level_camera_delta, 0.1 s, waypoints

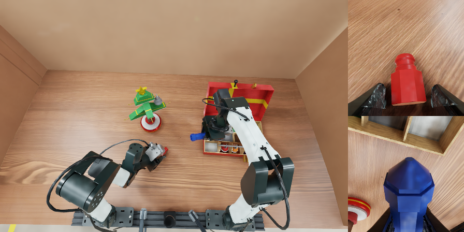R 131 727 271, -34 94 -7, 21 1 -98, 27. L -68 848 221, 67 59 46, 57 -1 -82, 39. Camera 862, 0 89 45, 100 1 0

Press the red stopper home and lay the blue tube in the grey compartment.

R500500500499500499473 L503496507501499499501
